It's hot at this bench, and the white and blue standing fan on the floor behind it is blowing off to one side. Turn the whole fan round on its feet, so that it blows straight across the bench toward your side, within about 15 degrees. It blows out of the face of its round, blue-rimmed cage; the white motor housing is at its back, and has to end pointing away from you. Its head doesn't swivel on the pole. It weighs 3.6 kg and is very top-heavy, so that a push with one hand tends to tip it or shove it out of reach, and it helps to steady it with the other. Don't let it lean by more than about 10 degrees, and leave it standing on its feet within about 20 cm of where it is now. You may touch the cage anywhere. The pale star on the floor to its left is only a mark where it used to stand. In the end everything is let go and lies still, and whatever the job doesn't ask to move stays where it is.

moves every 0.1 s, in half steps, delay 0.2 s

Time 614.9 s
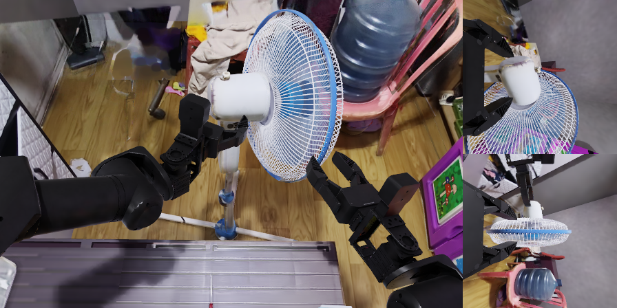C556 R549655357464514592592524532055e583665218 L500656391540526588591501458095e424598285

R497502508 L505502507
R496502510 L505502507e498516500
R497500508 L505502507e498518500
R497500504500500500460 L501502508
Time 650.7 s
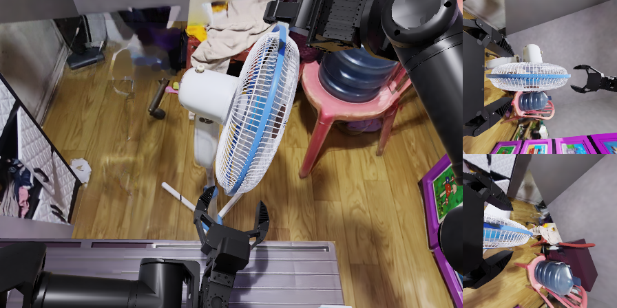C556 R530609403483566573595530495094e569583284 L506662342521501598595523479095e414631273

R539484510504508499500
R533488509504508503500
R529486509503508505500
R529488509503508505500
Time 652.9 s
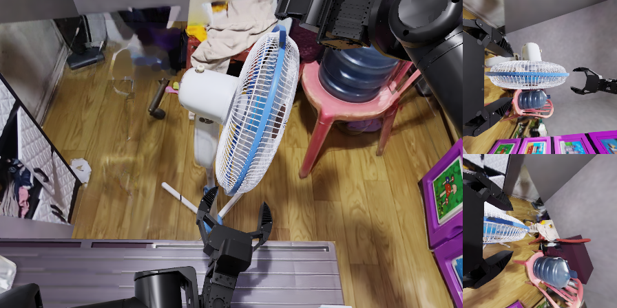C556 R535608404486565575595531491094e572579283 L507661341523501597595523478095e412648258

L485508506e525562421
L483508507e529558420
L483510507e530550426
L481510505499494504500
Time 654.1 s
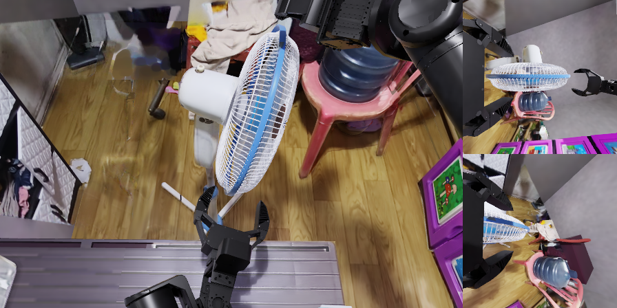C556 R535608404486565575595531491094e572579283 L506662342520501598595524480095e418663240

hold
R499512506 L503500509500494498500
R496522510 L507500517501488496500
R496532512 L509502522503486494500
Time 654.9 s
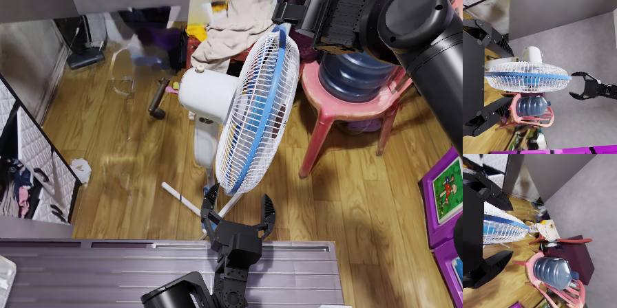C556 R535612406486565575595531491094e570581284 L508662345512499599597521488095e426664241

R497524508 L503498519503488496500e524492524
R499518506 L504500513502494498500
R499516504 L505500509500494498500
R497516504 L500502512500492498500
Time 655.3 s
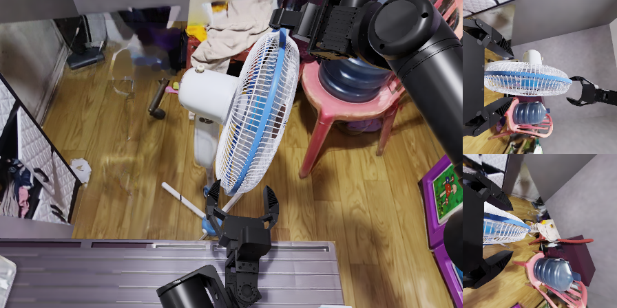C556 R534616408486565575595531492094e568582284 L508662349503497600598519497095e432664244

R497520504 L502498514502492498500
R497518504 L498498514502492498500e512488524
R499516504e485502504 L498498512500492498500e508486528
R498514502 L502496511502494498500
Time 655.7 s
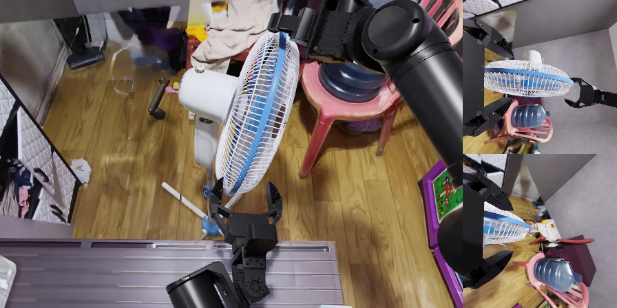C556 R533619409486565575595531491094e567583285 L509662351498497600599517502095e436664245

R500508502 L503498507
R498508500e488502502 L499500504502496500500
R498512500 L497498508502494498500e503488519
R498512502e488504502 L499498508e504488523
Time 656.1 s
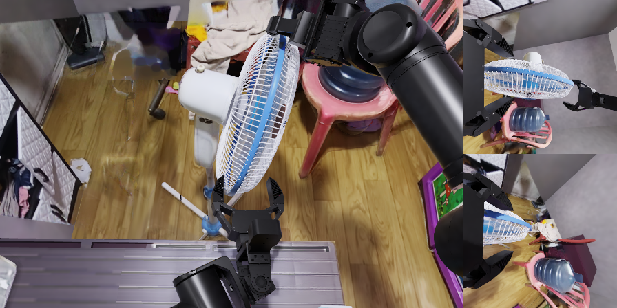C556 R533621409486565575595531491094e567584285 L509662352495496600599516506095e438662248

R500510502e488502502 L500496510502496500500
R498512502 L497500508500494500500
R498512500e488504502 L499498506500494498500
R498510500 L497498506
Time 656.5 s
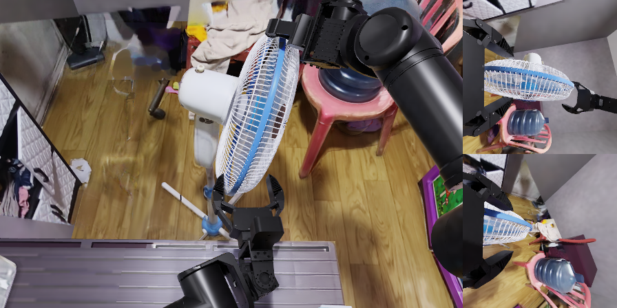C556 R533623410486565575595531491094e566585285 L509662354491496600598515509095e439660251

R498510500e489502502 L497498508e498490514
R500514500e488504502 L496498510e495490517
R500516500e488504502 L496496510
R498518500e488506502 L495500507
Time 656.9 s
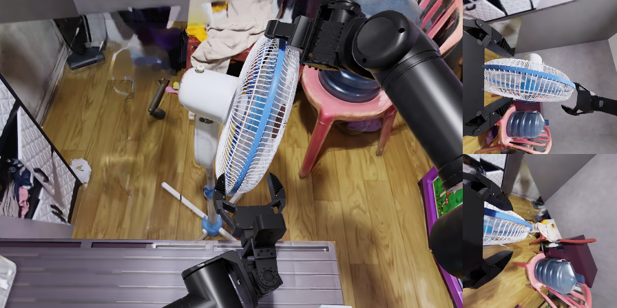C556 R532623410486564575595531491095e566585285 L509662355489496599598514511095e440660252

R498518498e488504502 L495500505
R501518496 L497500504
R501516496e489504502
R503516496e489504502
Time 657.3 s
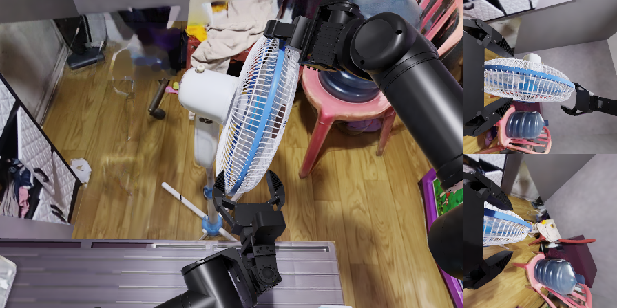C556 R532624410486564576594532491095e566586285 L509661356489496599598514511095e440659253

R503516496e489502502
R503516496
R503514496
R503514496
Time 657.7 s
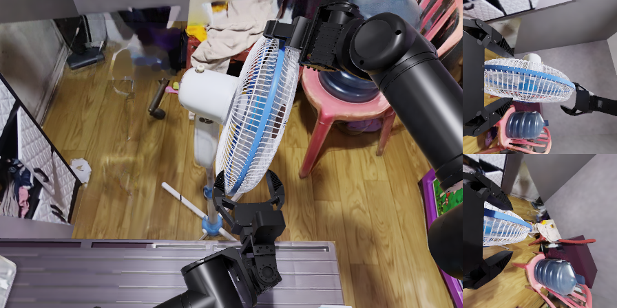C556 R532624410485564576594532492095e566586285 L508661356489496599598514511095e440659253

R503514496
R503514494
R503514494
R503516496e489504502
R503516496e488504502
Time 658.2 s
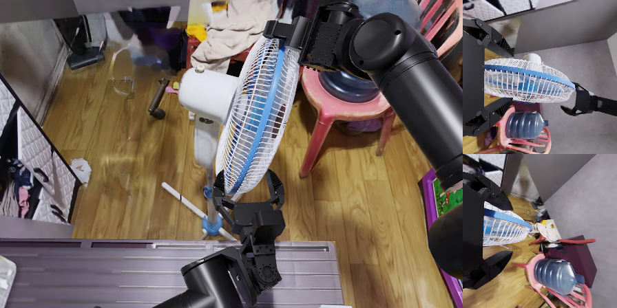C556 R532624410486564576595532492095e566586285 L508661356489496599598514512095e440659253

R503514496
R503516494494502497500e488500502 L496498499
R505516495492502499500 L490498500500502498500
R506516491492504499500 L484496499503502494500
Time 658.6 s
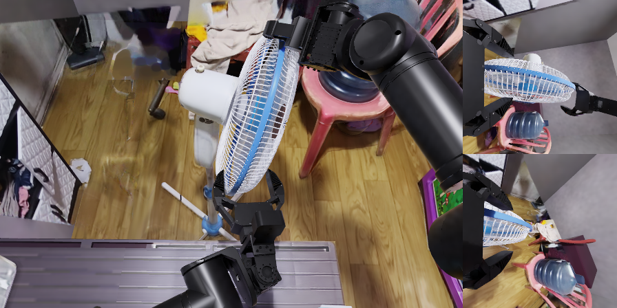C556 R532624410486564576594532491095e565586285 L508661356489496599598514512095e440659253

R506516487492506499500 L480498497503502492500
R505516481490506500500 L468498495503500492500
R504518478489508502500 L460496495504498490500
R504516487492504501500 L465496500503496494500
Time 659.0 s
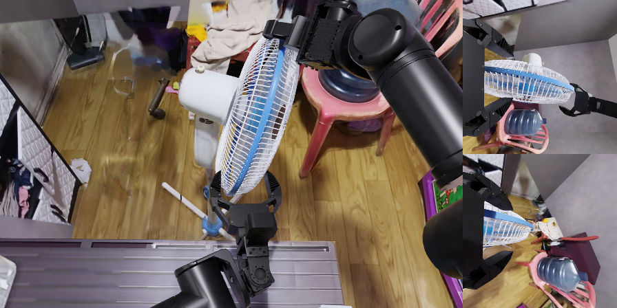C556 R532624409488567573594532487095e564585285 L507661355492495600599510508095e437659252

R507516485492504501500 L464496500503496494500e473496502
R508516479490508500500 L458498497504496490500e468496499
R507514483494506501500 L461496502503494494500
R509514483494506501500 L461496502503496494500
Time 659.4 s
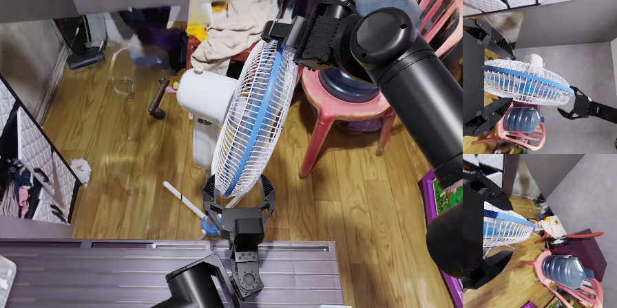C556 R531625406489570570592534481095e565585285 L504662353494495600600505506095e432660251

R510516479489508502500 L456496499503496492500
R509516485492506501500 L461496502503494494500
R511516486492508501500 L461496504503494492500
R511516480492510501500 L455498503504496490500
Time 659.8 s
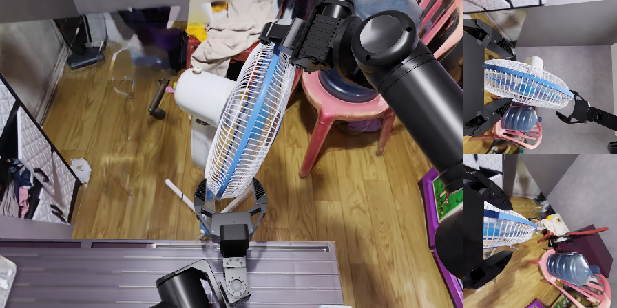C556 R530625403489573568590536477095e568586285 L500662352495494600600500505095e428660249

R512514486494506499500 L459496503503496494500
R511516484492506501500 L457496505503494494500
R511516480489510502500 L453498504504496490500
R510516477489510502500 L447498503504496488500
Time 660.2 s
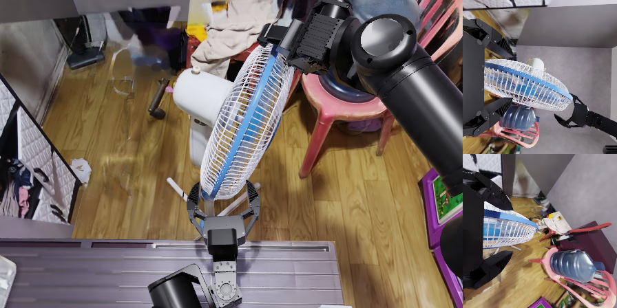C556 R529625400490575566589537472095e570587285 L497663350496493600600495503095e425661247

R510516477489510502500 L444498505504496490500
R510516475489510504500 L444496505504496490500
R510518475487510506500 L446496505504496490500
R508518475483510507500 L446496507504496490500
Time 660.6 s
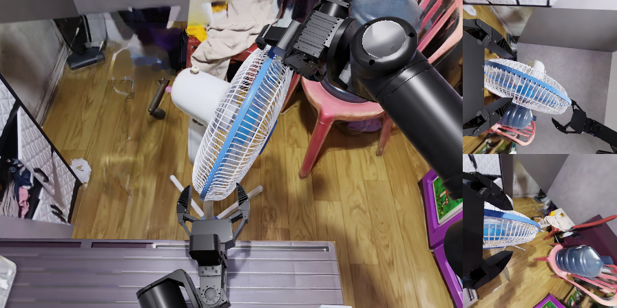C556 R528626396491578562585539464095e572588284 L492664349498491600599489501095e421661244

R508518475481510507500 L444496509503494492500
R508518477483512507500 L445496511503496492500
R508518479483510507500 L447498512502496490500
R509518485488506502500 L456496511501494494500
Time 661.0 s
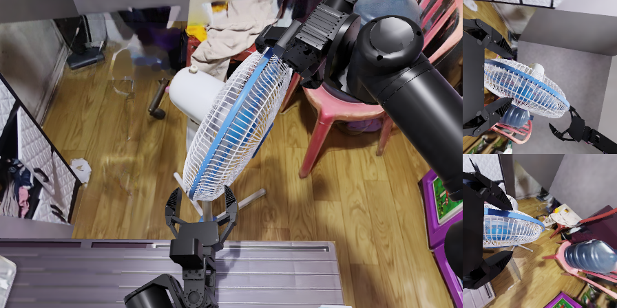C556 R526626391488583554580541456095e572589284 L486664348500490599599483499095e417661242

R511518486489506502500 L458496511503494494500
R509518483487508504500 L458496511503496494500
R509518483487508504500 L458496511501496494500
R509518485488508502500 L458496511501494494500
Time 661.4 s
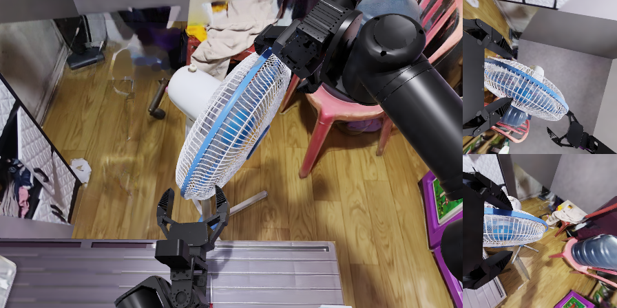C556 R525626388485586549575542450095e572589284 L482665348501489599598479497095e414661240

R511518486489506502500 L462496512501494494500
R511518486489506502500 L464494512503496494500
R511518486489506502500 L462494512503496494500
R510518487489506502500 L462494512501494494500
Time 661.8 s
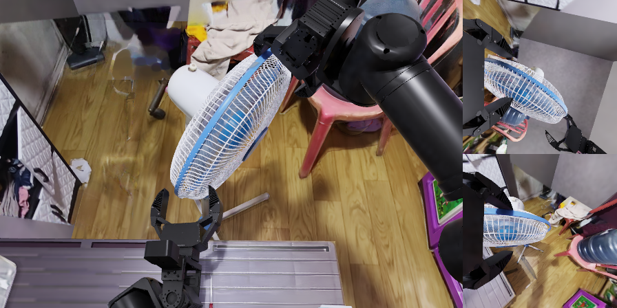C556 R523627386482588545572542445095e572590285 L479665348501489599597475496095e412661239

R510518489491504503500 L463494514501494496500
R512518490492504501500 L463494514503494496500
R512516488492506501500 L465494513503494496500
R512516488492506501500 L464494512501494496500
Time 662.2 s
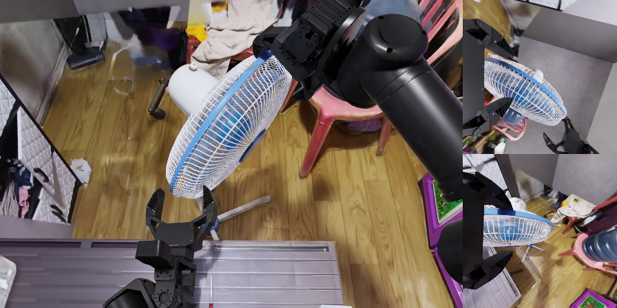C556 R522627384480589541569543442095e572590285 L477665348502488599596473495095e411660238

R512516490492504501500e500518502 L467494513501494496500
R512516490492504501500e498520502 L467494513501494496500
R510516491491504503500 L467494513
R510516489492504501500 L467494513
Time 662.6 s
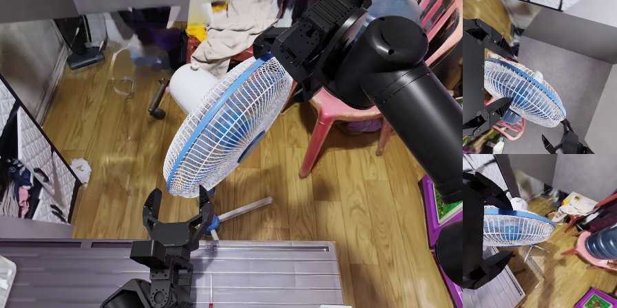C556 R522627383478589539566543439095e572592285 L475665349502488599596471494095e410660238

R508516489492504501500 L467494513500496498500
R508516489491504503500 L465494513
R508516489491504503500 L465494513502496498500
R511516492494504499500 L467494513
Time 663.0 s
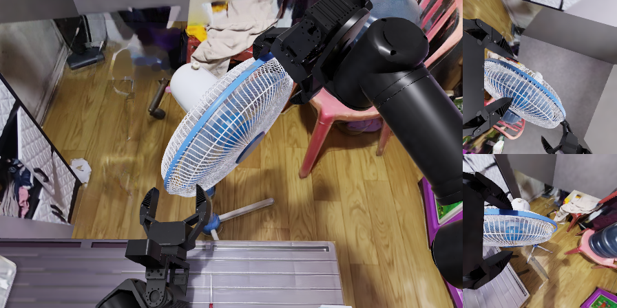C556 R521627381476590537564543436095e572593285 L473665349503488599595471493095e409660237

R513516494494502497500 L474494512500494498500
R515516496 L478494511500494498500
R515516496 L478494511500494498500
R515516496496504497500 L478494511500494498500
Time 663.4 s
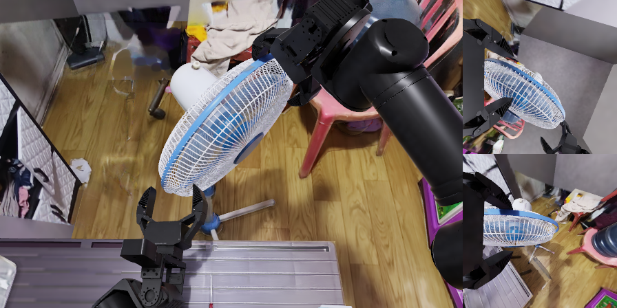C556 R520627381474590536563543435095e572593285 L472665349504487599595470492095e408660237

R515516496496504497500 L478494511500494498500
R515516496 L478494511500494498500
R515516496 L478494511500494498500
R515516496 L478494511500494498500
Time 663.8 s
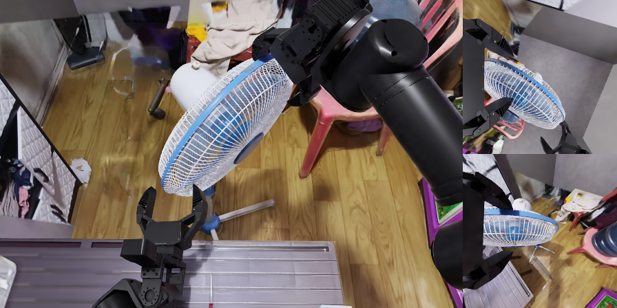C556 R520627381474590536562544435095e572593285 L472666349504487599595470492095e408659237

R515516496 L478494511500494498500
R515516496 L478494511500494498500
R515516496 L478494511500494498500
R515516496 L478494511500494498500
R515516496 L478494511500494498500
R510516489491504503500 L467494513
R503516480487508508500 L457494517501498496500
R502516476487510508500 L448494520501500496500
R500516478489510506500 L448492522
R500516478489512506500 L450492522502498498500
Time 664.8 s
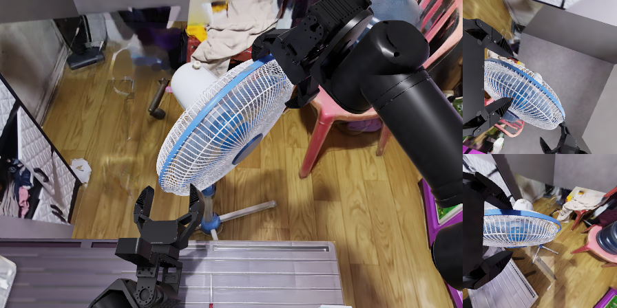C556 R519627379471590533558544431095e573594284 L470666350506487599595469490095e406659237

R500516478489512506500 L452492522503500496500
R498514477489510506500e505530497 L452492522
R495516479489510508500e502532498 L451492524500498498500
R491516478490510511500 L455492525501500496500
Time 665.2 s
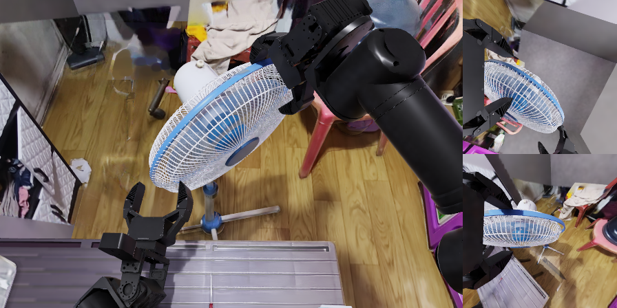C556 R517627376468589531550544425095e575597284 L465666352510486599594468487095e402657236

R491516478490510509500 L455492525503500496500
R493514479489510506500 L455492525
R489516478490510509500 L455492525502498498500
R488516476490508509500 L453490529500500498500
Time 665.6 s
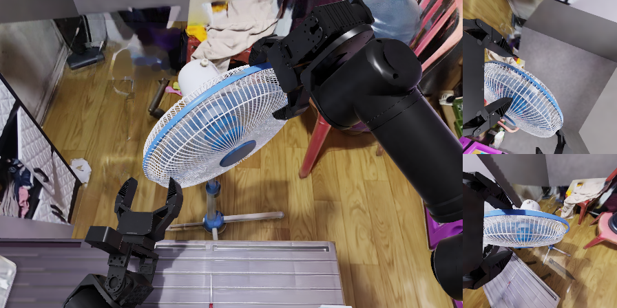C556 R514627373464588530540544420095e576601283 L460666354513486598593466483095e400655236

R488516476490508509500 L455490529500500498500
R487516478490508509500 L459490530500502498500
R487516478490508511500 L463490530502504498500
R487516478490510509500e494530497 L463488530502504500500
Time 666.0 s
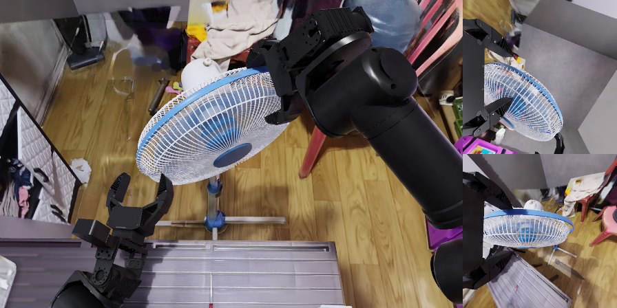C556 R512627371459586531531545416095e576604283 L456666357517486597591465479095e398654236

R486516477491510507500e492528499 L461488530502502500500
R483516479491510505500 L465488529502504500500
R484516477494510501500 L462488532500504498500
R482516477494510501500 L464488533500504498500
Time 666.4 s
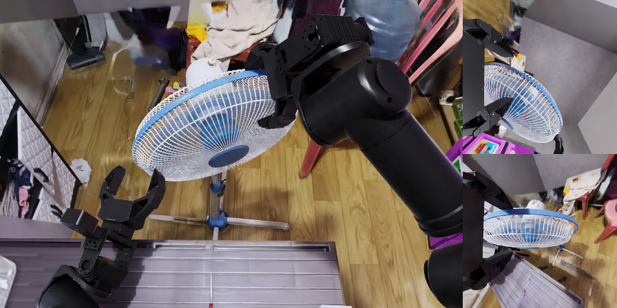C556 R509626369457584532521544413095e576607282 L453666361524485596590466472095e396652237

R479516478494508501500 L467488531502504500500
R479516478494508501500 L468488531502504500500
R477514478494508501500 L466488533500502498500
R481514481494504501500 L471488526
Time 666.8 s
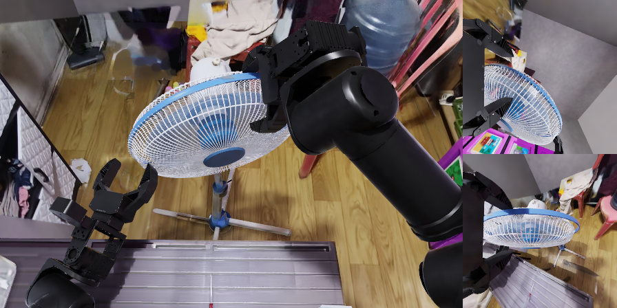C556 R507626367458584536512544411095e575608283 L450666365531485594587465466095e395650239

R500500500500500500500 L500500500500500500500
R500500500500500500500 L500500500
hold
hold
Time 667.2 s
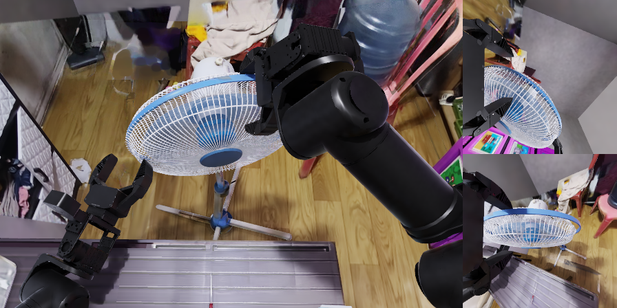C556 R506626366459583537509544411095e574609283 L448666367532486593587465465095e394649240

hold
hold
R498504498500498498500 L497500506499498492500
R495510495501496494500 L496500513498498486500
R491512492501500496500 L494500521497502481500
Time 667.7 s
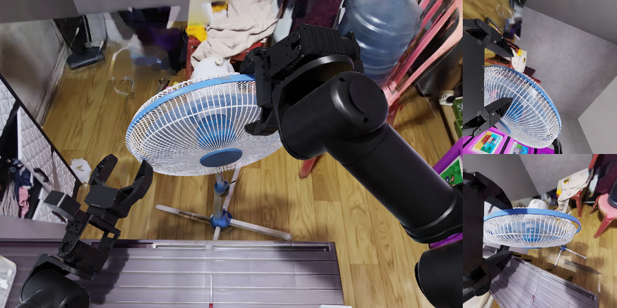C556 R506626366459583537508544411095e574609283 L448666367532485594586464465095e395650240

R487514490498504500500 L492498523497506479500
R486514488496506501500 L490496523497506483500
R484514487496504499500e495494503 L486496522497504483500
R482514485496504499500e495490503 L484496522497504483500
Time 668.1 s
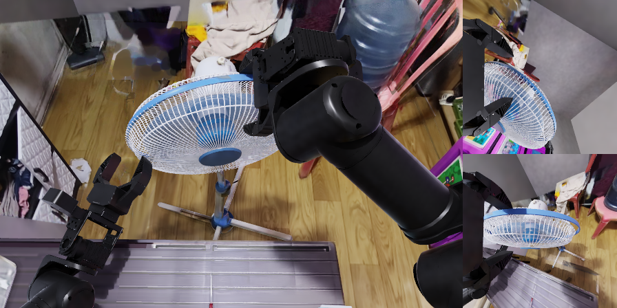C556 R505627367462583540506546411095e573609283 L448667369534483593580453462095e397651241

R480512485494502499500 L484496522498504486500
R480512485494502501500 L485496520498502488500
R480512485 L483496519498500488500
R482512485496500499500 L487496518498502489500
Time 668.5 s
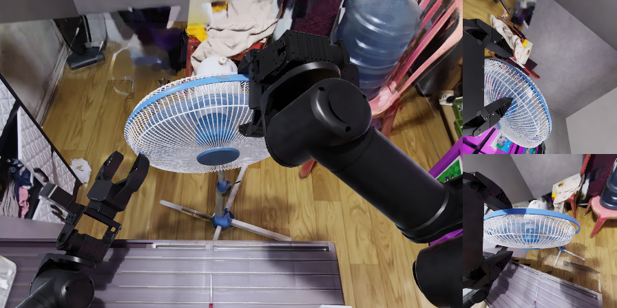C556 R504627367464583542501546411095e572607283 L447668371537482591572444459095e399652242

R480512485494502499500 L487496520498502489500
R480512485 L485496518498502489500
R478512484494500501500 L485496518498502489500
R482512485 L487496516497500491500
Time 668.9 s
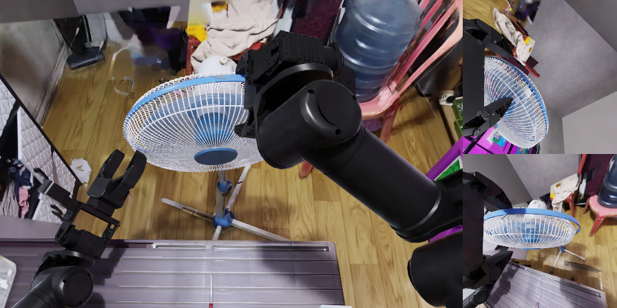C556 R503627366465583543498545411095e571607284 L446668373539480590566438458095e400652243

R480512485 L487496516497500493500
R480512485496500501500 L487496516499502494500
R480512485 L487496518499502494500
R480512485496500499500e491492503 L489496518497500493500
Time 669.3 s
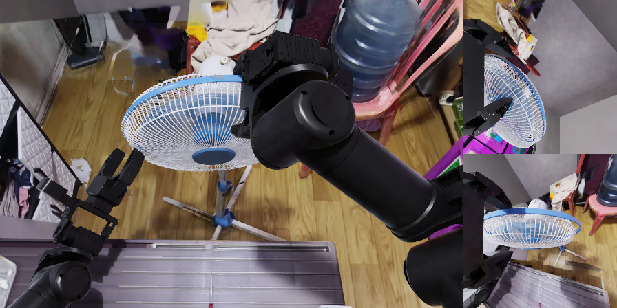C556 R501627366465583544495545411095e569607284 L446669374541480589562434457095e400652244

R480512485494500499500e491492503 L489496518497502493500
R480512485494500499500 L489494514499502494500
R482512485 L492494511
R484512485496496501500 L490494511
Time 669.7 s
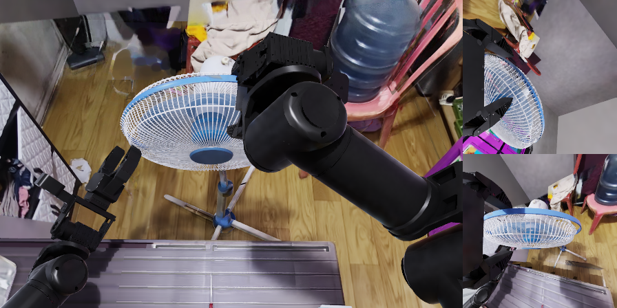C556 R500627366467583545492545411095e568606285 L445669376543479588558431456095e401651245

R484512485496494501500 L497492508
R484512485496494501500 L499492506
R486512486494496499500 L499492506
R486510486494496499500 L499492506
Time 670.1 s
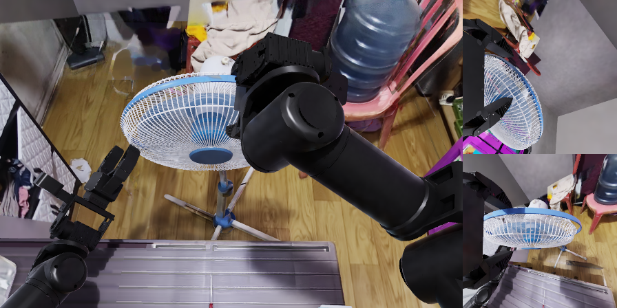C556 R500627366467583545491545411095e568606285 L444669377542479588557431456095e401651246

R486510486496496499500 L499492506
R486512486496494501500 L499492506
R486512486496494501500 L499492506
R486510486496496501500 L499492506
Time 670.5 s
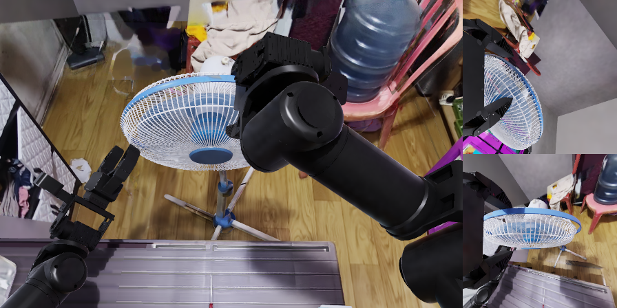C556 R500627366467583545491545411095e568606285 L444669377542479588557431456095e401651246

R486510486496496499500 L499492506
R486512486494496499500 L499492506
R486510486496494499500 L499492506
R486510486496494501500 L499492506
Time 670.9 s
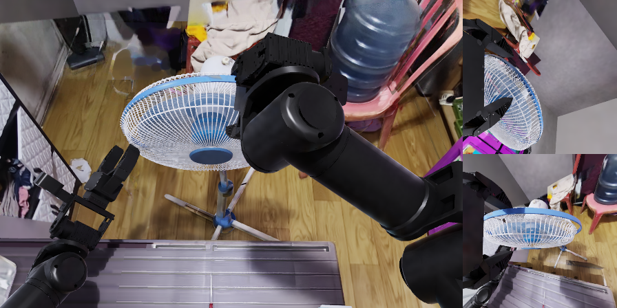C556 R500627366467583545491545411095e568606285 L444669377542479588558431456095e401651246

R486510488496496501500 L499492506
R484510487496496501500 L499492506
R486510486496496499500 L499492506
R489500490 L501494496
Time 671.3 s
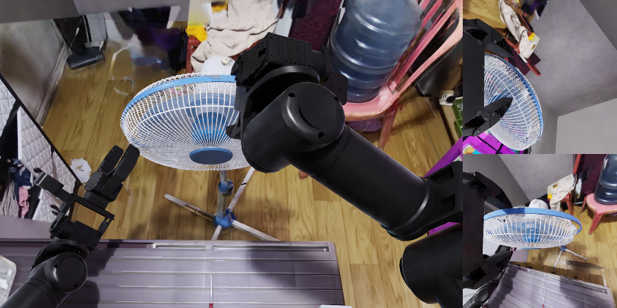C556 R500627366467583545492545411095e568606285 L444669377542479588558431456095e401651246

R495490495498498500500 L504496488500496500500
R498480500500500500500 L505500481
R500478502 L507506483
R500472500504502501500 L507504483500496500500
R500470498 L509500481
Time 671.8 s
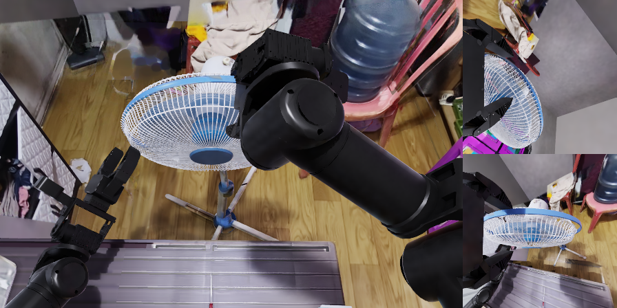C556 R500626365467584544492544410095e568604285 L444669375540479589558431457095e400652244

R499464496506500501500 L514500476500496500500
R501462496506500501500 L512500478500494500500
R505464495508500501500 L516500476498496500500
R507462495510500502500 L518500475498496500500
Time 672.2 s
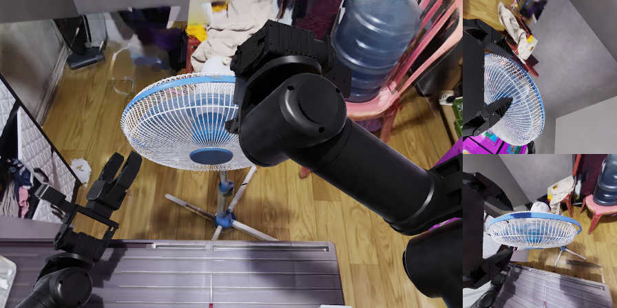C556 R500621364467583545491545411094e568602285 L445669371537479591560431459095e400653241

R507464493512500502500 L516498474500496500500
R505464493512500502500 L518500475500496500500
R503474496508500501500e514484498 L513502484
R505478495508500501500e517486497 L512500486500498500500
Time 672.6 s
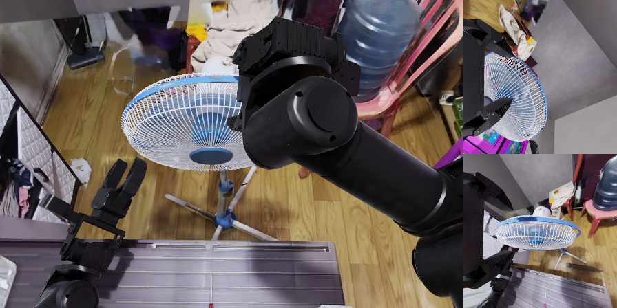C556 R501615362467580549491550414094e570600285 L448668367533479592562431462095e399654237

R511478492510500500500 L512500486
R510480489510500500500 L517500485500498498500
R508482491510500500500 L514500486500496498500
R505482493510500502500 L514500486
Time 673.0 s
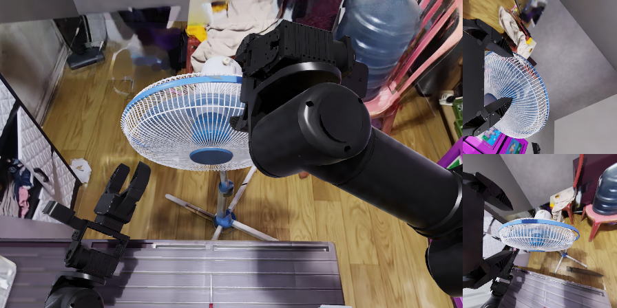C556 R502612360466578553491554416094e573599284 L450668364531479593562431463095e399655236

R507484493508500501500 L512500488500498500500
R507484495506500501500 L510500489
R507486495506502501500 L511500492
R505488493506502501500 L510500491
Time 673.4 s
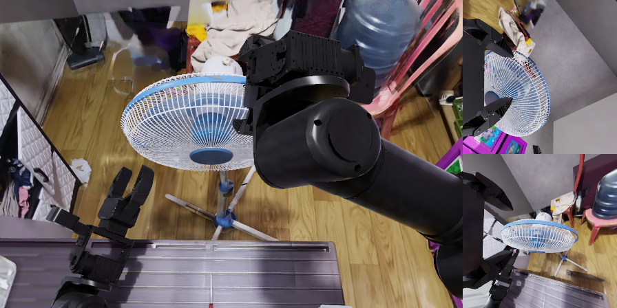C556 R503610358466575557491558419094e576599283 L452667362529479593563431464095e400656234

R505490493506500501500 L509500493498498500500
R507490495506500501500 L507502493
R507490497506500501500 L509500493e497496508
R505488497506500501500 L509500493e497494508
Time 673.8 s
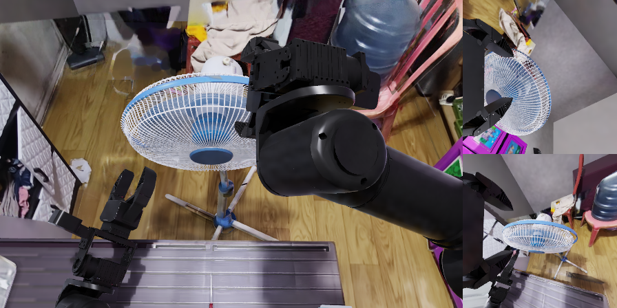C556 R504609356466574559491560420094e577600283 L453667360528479594564431466095e400656234

R507490497 L509498495500500500500
R507490497506500501500 L507498495
R507490495506500501500 L507498493500498500500
R505490495506500501500 L507500493
